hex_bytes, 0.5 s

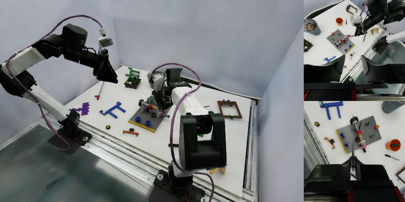R 35 519 591, -42 67 61, 77 -9 63, 8. L -160 341 583, 87 47 17, 26 -14 -95, 58. Camera 692, -1 63 77, 100 1 0

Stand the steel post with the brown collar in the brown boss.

9C066577D8BF9BB73FFFF83AAAC6A364F7E4794913
